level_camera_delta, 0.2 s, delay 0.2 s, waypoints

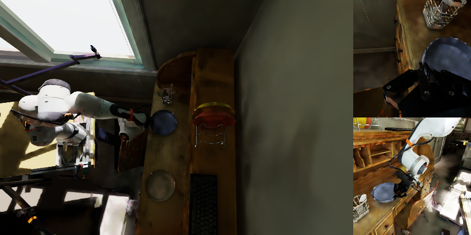R -207 1234 349, 33 75 57, 94 -21 -27, 4. Camera 1270, 0 96 28, 100 0 0

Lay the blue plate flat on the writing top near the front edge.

R520506488500505497496
